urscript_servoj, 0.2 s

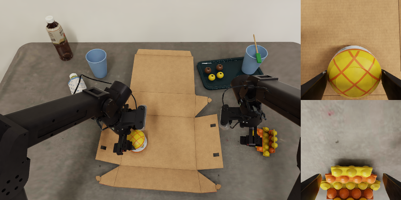R joints 5 111 76 -59 19 -71, 337 -334 42, -7 -33 -94, 97 -24 1, 81. L joints -29 110 75 -44 19 63, 312 65 48, -2 -37 -93, -100 6 0, 69. Camera 1 -4 718, 57 2 -82, 1 -100 -1
servoj([0.0807, 1.9291, 1.3322, -1.0222, 0.3276, -1.2378]) # right
rq_move(23) # right
servoj([-0.5081, 1.9123, 1.3061, -0.7598, 0.3276, 1.0979]) # left
rq_move(57) # left

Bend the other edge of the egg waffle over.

servoj([0.0776, 1.9252, 1.3324, -1.0361, 0.3311, -1.2440]) # right
rq_move(19) # right
rq_move(77) # left
